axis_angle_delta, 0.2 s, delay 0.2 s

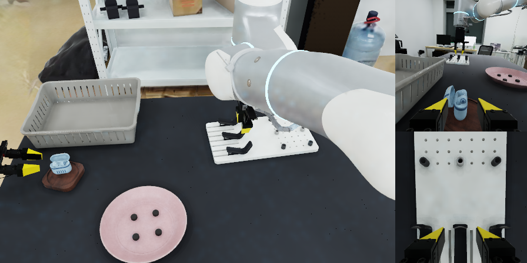R 767 -83 64, 1 0 -100, -99 -16 -1, 40. L 631 458 65, 18 -95 -26, -98 -20 6, 37. Camera 81 34 704, 72 1 -70, 0 -100 -1

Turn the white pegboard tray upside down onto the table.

right position: 0.1 0.0 -2.2; rotation: -0.34 0.93 0.16 0.2; gripper: 4.0
left position: 0.2 -1.0 5.5; rotation: -0.39 0.89 0.24 4.9; gripper: 3.8
